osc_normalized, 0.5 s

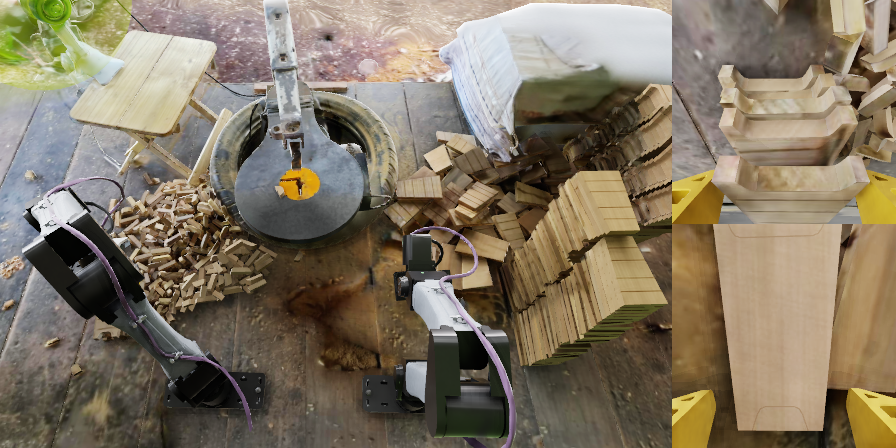R 239 -247 31, 38 -30 -88, -1 -95 32, 70. L 186 442 71, -37 -6 -93, 12 -99 1, 66. Camera -121 -29 928, 50 -1 -87, 2 -100 2

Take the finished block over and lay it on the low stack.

[-0.002, 0.002, -0.007, -0.001, 0.008, 0.002, -0.51, 0.001, -0.001, -0.094, 0.000, 0.000, 0.000, 0.46]
